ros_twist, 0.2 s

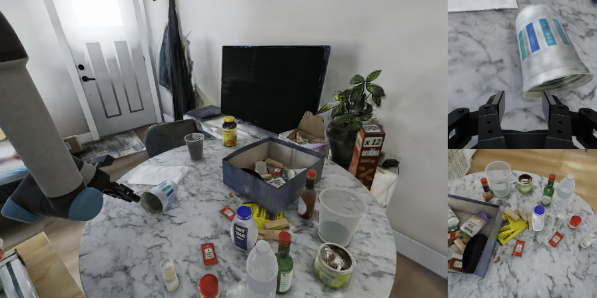R 381 220 73, 58 -21 -79, 15 -92 36, 40. Camera 150 -422 551, 67 59 -46, 64 -77 -5

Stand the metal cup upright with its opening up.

twist: {linear: {x: 0.022, y: -0.010, z: -0.030}, angular: {x: 0.00, y: 0.00, z: 0.00}}
gripper: {position: 0.040}
